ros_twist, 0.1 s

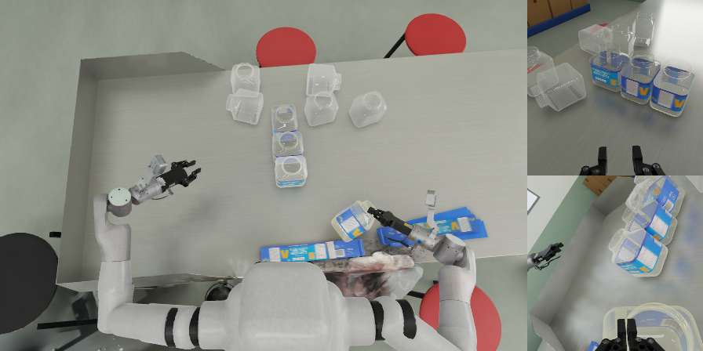R 309 -319 176, 56 81 -17, 43 -46 -77, 2. L 468 269 226, 54 -75 -37, -81 -58 0, 27. Camera 80 37 1279, 32 0 -95, -4 -100 -1

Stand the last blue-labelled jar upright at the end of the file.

right_twist: {linear: {x: 0.000, y: 0.201, z: -0.002}, angular: {x: -0.72, y: -0.31, z: 0.80}}
right_gripper: {position: 0.000}
left_twist: {linear: {x: 0.000, y: 0.000, z: 0.000}, angular: {x: 0.00, y: 0.00, z: 0.00}}
left_gripper: {position: 0.028}
